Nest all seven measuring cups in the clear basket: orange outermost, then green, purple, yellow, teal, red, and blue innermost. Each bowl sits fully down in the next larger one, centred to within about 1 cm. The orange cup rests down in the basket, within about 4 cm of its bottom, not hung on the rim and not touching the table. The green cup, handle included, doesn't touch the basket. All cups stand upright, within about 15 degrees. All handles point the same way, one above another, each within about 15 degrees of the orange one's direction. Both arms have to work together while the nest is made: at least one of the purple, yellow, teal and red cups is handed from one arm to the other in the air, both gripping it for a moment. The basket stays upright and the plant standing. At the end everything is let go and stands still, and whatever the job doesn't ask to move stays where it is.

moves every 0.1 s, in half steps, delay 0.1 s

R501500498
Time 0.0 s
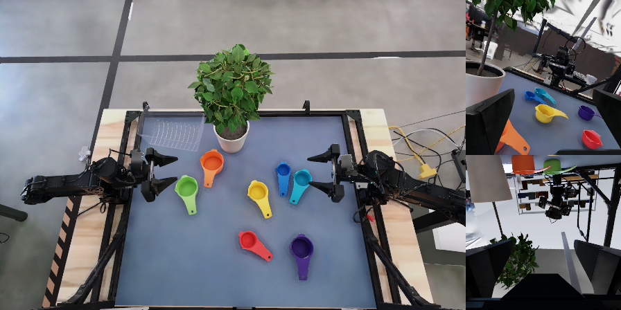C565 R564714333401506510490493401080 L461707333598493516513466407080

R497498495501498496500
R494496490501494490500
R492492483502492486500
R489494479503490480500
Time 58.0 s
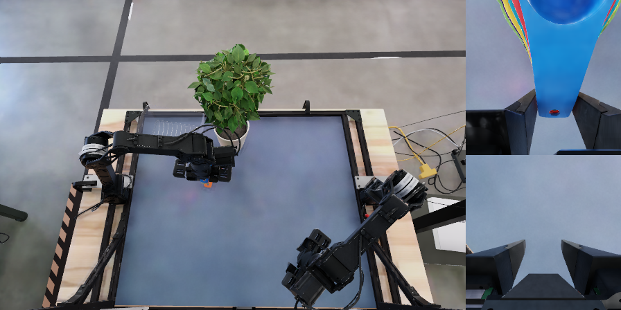C565 R550735270476594522560497580046 L480735334501600500599499487031

L503500505
hold
hold
hold
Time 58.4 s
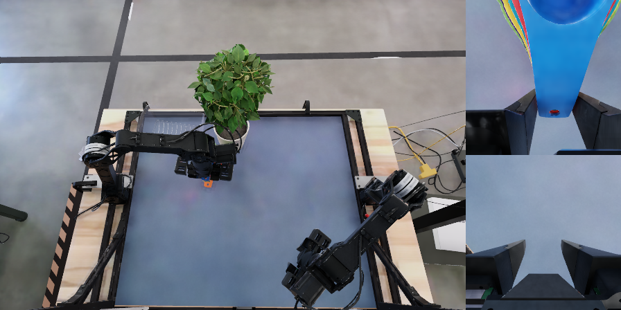C565 R550735270476594522560497580046 L481735335501600501599499485031

L501518498
L502538499501502498490
L500548500
L500546500
L499538502
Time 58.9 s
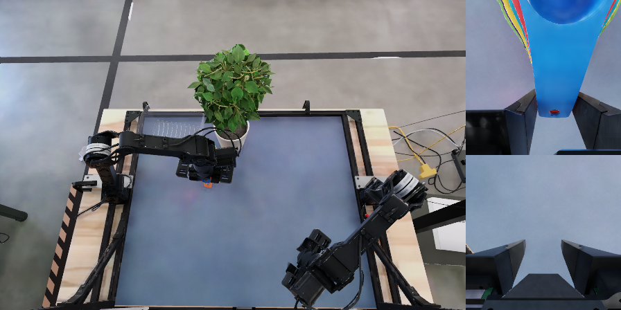C565 R550735270476594522560497580046 L481742335502600501599499485031

L499532502
L500522500
L498516499
L498508499499500502515
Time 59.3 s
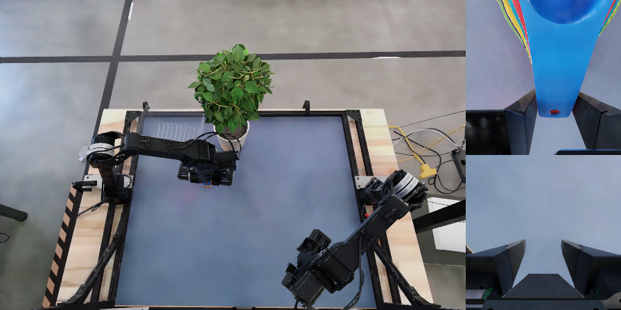C565 R550735270476594522560497580046 L481747335502600501599499485031

L500502500500500500515
L500500500502500501513
hold
hold
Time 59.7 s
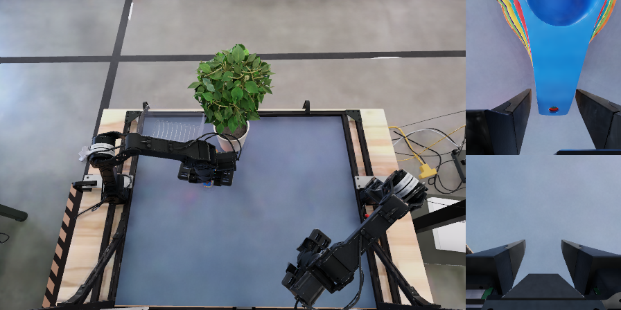C565 R550735270476594522560497580046 L481748335501600502599499485045

hold
hold
L499476502
L500450506
L501438511498500499500
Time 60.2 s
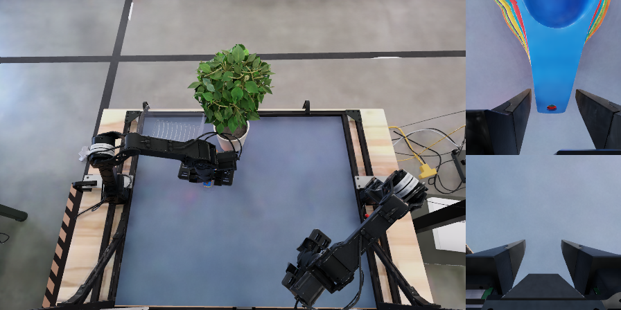C565 R550735270476594522560497580046 L482745335502600502599499485045

L503438513
L502464509
L501486502
L500500500
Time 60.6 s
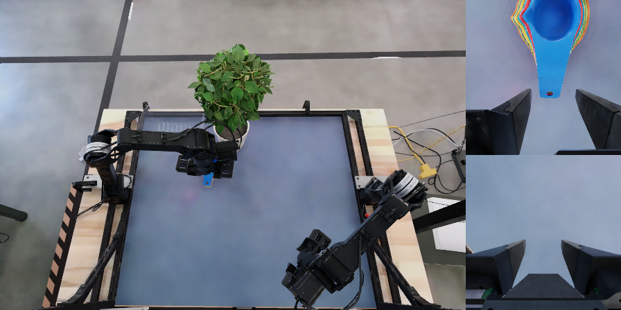C565 R550735270476594522560497580046 L482736338501600501599499485045

hold
L498520493493502502507
L497540489486502505507
L496548491488502505500
L498546493493502502500
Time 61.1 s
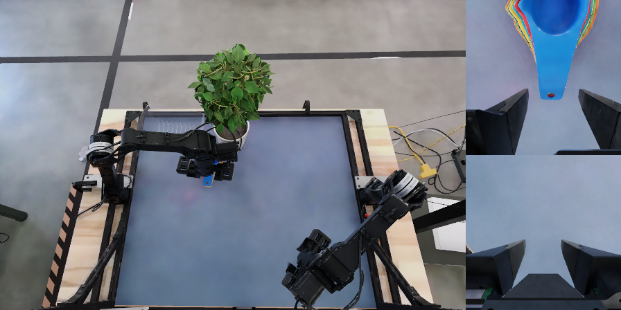C565 R550735270476594522560497580046 L481740336499600496599500485051

L499538498
L501532498
L501522498
L498516499
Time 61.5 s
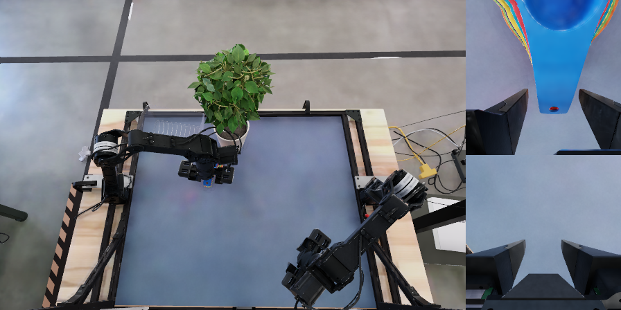C565 R550735270476594522560497580046 L481748336499600493599500484051

L498508499500500500460
L500502500500500500460
L501500498500500500460
L500500500500500500468
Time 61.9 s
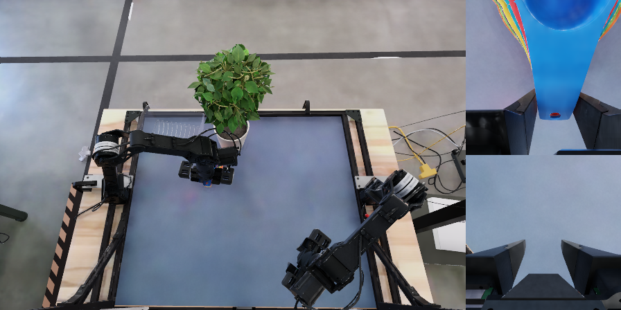C565 R550735270476594522560497580046 L481749335499600493599500484032

L500500500500500500468
L500500500500500500468
L500478500
L498456499
L500442500
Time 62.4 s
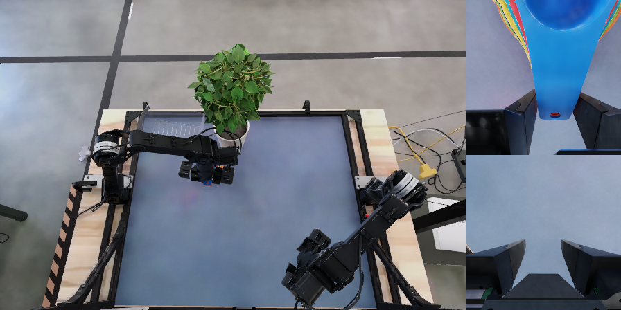C565 R550735270476594522560497580046 L481747335499600493599500484032

L499442502
L499466502
L500488500
hold
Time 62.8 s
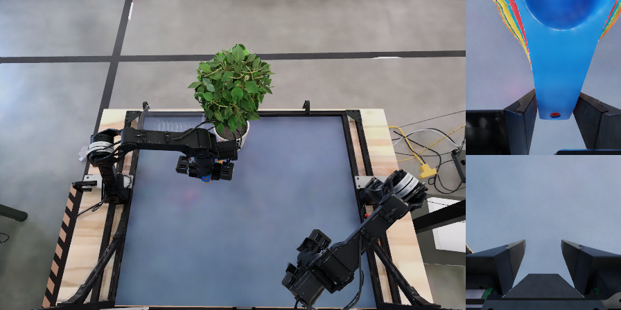C565 R550735270476594522560497580046 L481738335499600493599500484032

hold
L498498499500502500490
L490492497500508500490
L481486495502518499490
L469482492503528497490
L461478490503536495490
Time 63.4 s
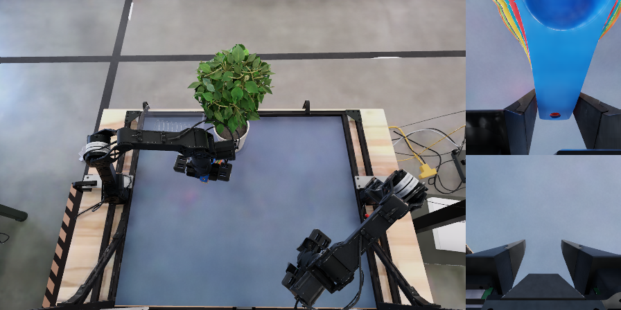C565 R550735270476594522560497580046 L478736335499600494597499476032

L453474490503542495490
L445472490505548495490
L439476488506552493490
L435478487508556494490
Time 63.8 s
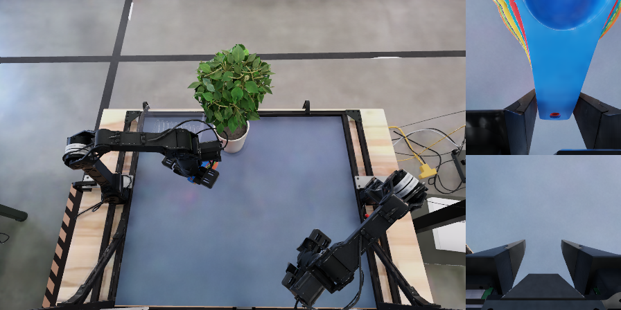C565 R550735270476594522560497580046 L469731333502600496585496448032

L433484489508560494490
L433486489508560494490
L430492490509560496490
L432496493509560496490
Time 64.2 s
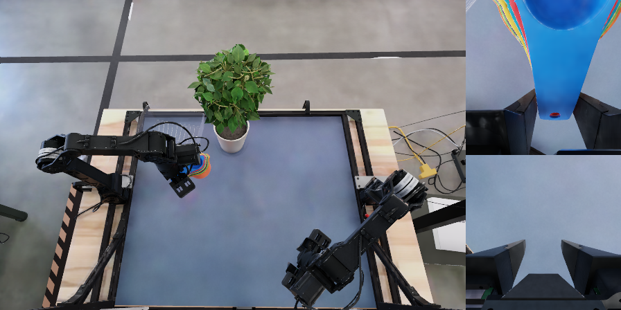C565 R550735270476594522560497580046 L455728330506600499557496418032

L434502493509558496490
L439506495510554494490
L447510497509550496490
L453512498509546498490
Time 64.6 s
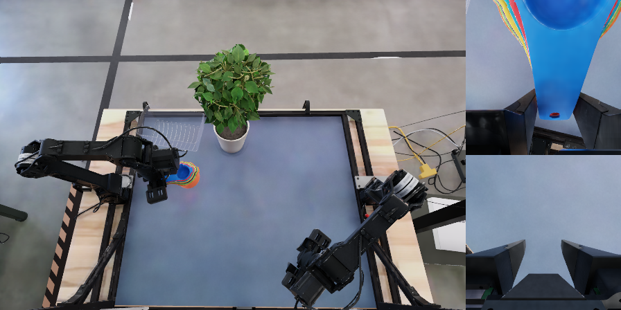C565 R550735270476594522560497580046 L443728329510600502522500402032

L461510498509540498490
L468510498507532498490
L478508498504524499490
L485506500502514499490
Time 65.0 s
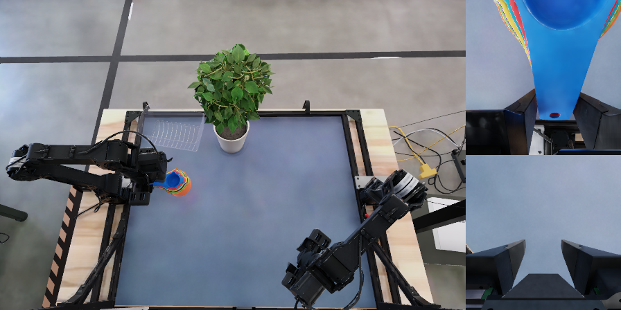C565 R550735270476594522560497580046 L435730329512599504496504400032

L496502501
hold
hold
hold
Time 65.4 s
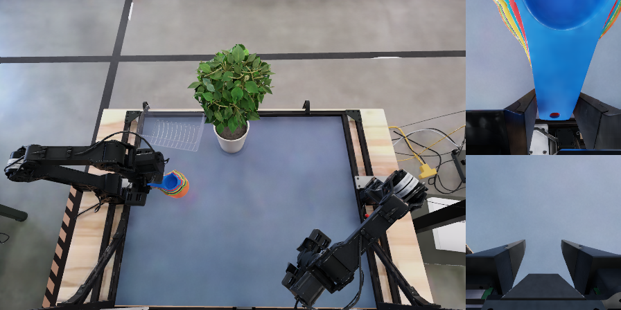C565 R550735270476594522560497580046 L434730329513599504492505400032

hold
L501498502
L508492510501500502490
L515486522
L521480537501502504490
L526476552502504507490
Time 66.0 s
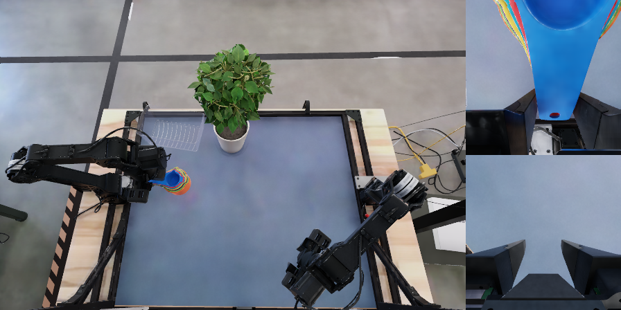C565 R550735270476594522560497580046 L436729332512599505493505400032

L527474565502504507490
L525474579502504507490
L522476590500504508490
L515478603500504508490
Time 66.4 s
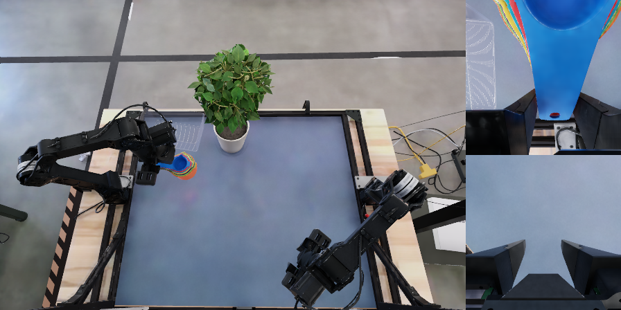C565 R550735270476594522560497580046 L442723346507600505490506401032

L502482612498504508490
L491488615496504507490
L479494614497504505490
L467498611497504505490
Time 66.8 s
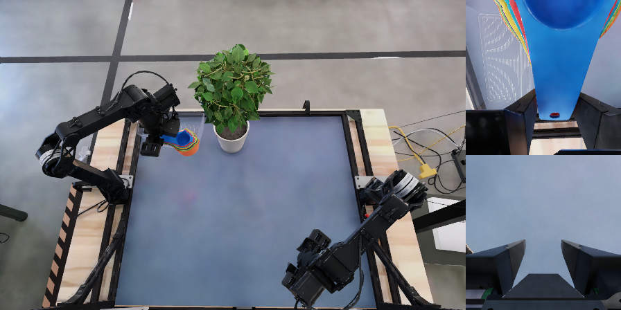C565 R550735270476594522560497580046 L442720368503600504487504401032

L461502602497502503490
L458504588495502503490
L459504572
L466504553498504501490
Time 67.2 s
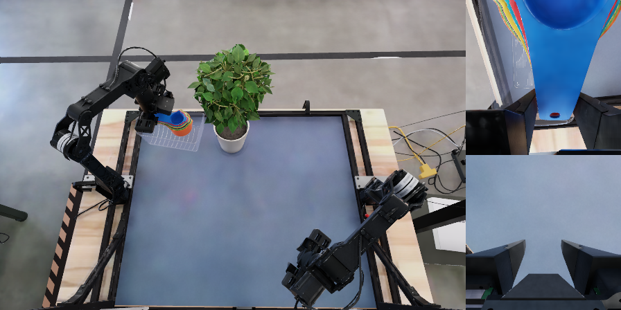C565 R550735270476594522560497580046 L434721388501600501486501401032

L480504530
L493504511
hold
hold
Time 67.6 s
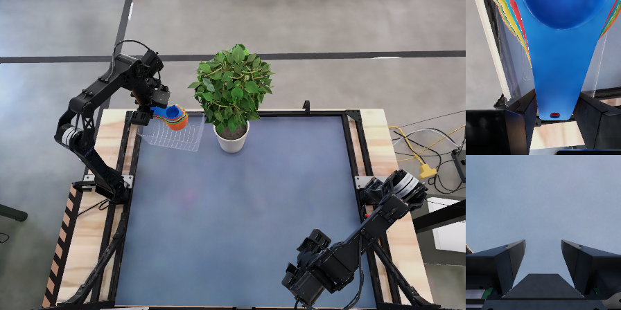C565 R550735270476594522560497580046 L430722393501600500484500401032

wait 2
L498504499498502499490
L498508501498506499490
L499530502
L500550500500504500490
L500560500
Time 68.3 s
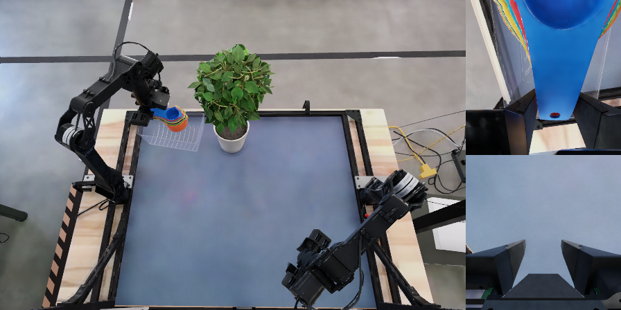C565 R550735270476594522560497580046 L430725393501600499482500402032

L500560500
L500560500
L500558500
L502552501
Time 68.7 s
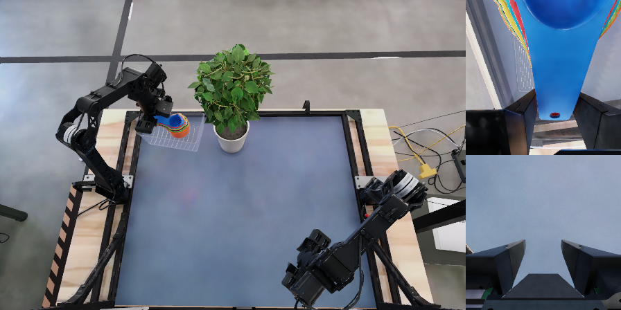C565 R550735270476594522560497580046 L430737393501600499482500402032

L500548500
L500540500
L500532500
L500522500
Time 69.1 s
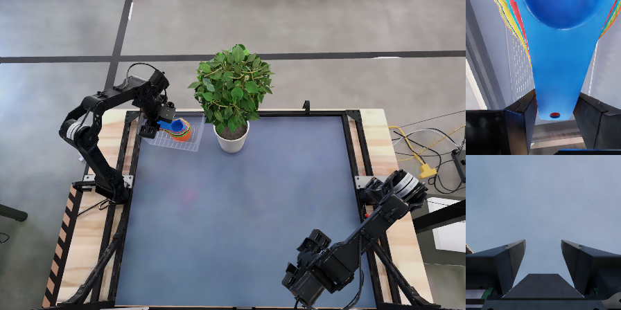C565 R550735270476594522560497580046 L430746394501600499482500402032

L501516498
L501508498499500502514
L498502499499500502514
L498500499500500500513
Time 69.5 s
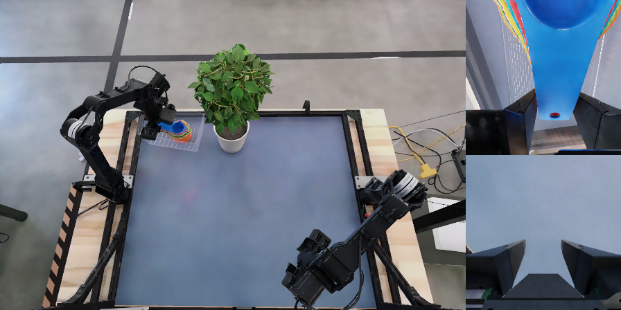C565 R550735270476594522560497580046 L430749394501600500481500402037

hold
hold
hold
hold
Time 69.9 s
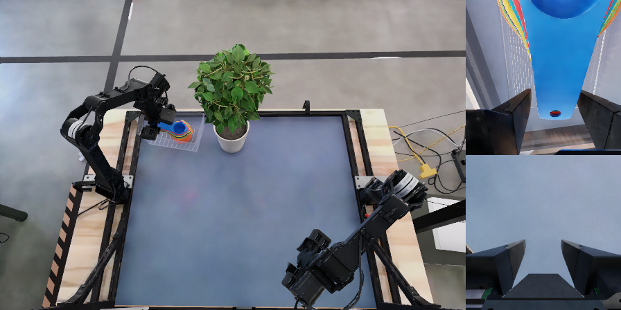C565 R550735270476594522560497580046 L430749394501600499482500402045

L500474500
L500448500
L501422498
L499412498
L499418498
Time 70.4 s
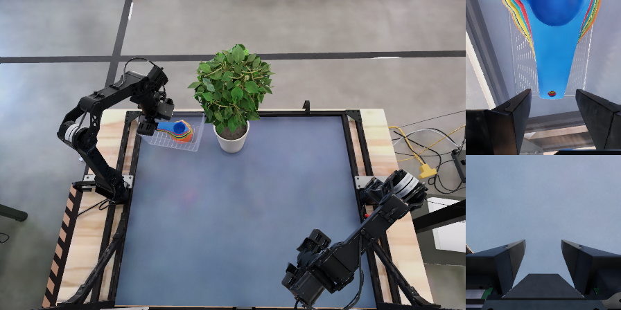C565 R550735270476594522560497580046 L430738394501600499481500402045

L499430498
L501462498
L500486500
hold
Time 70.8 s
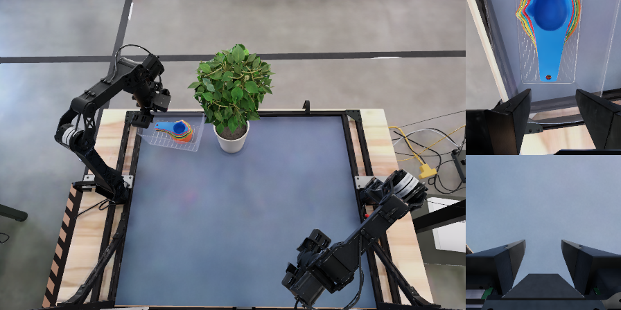C565 R550735270476594522560497580046 L430726393501600500481500402045

hold
hold
hold
hold
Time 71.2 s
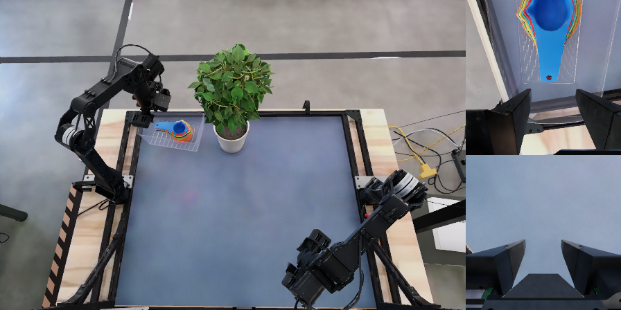C565 R550735270476594522560497580046 L430726393501600500481500402045

hold
hold
hold
hold
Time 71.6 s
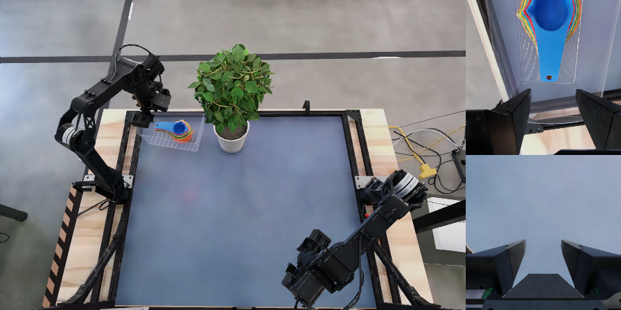C565 R550735270476594522560497580046 L430726393501600500481500402045

hold
hold
hold
hold
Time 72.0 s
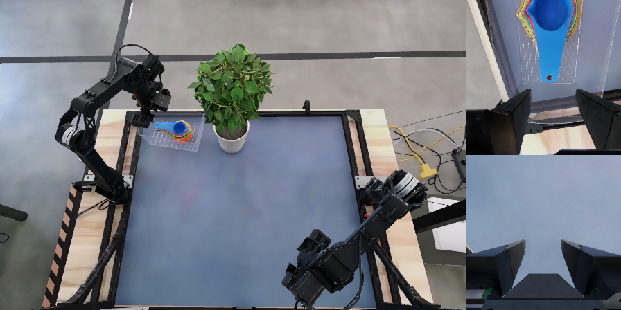C565 R550735270476594522560497580046 L430726393501600500481500402045

done
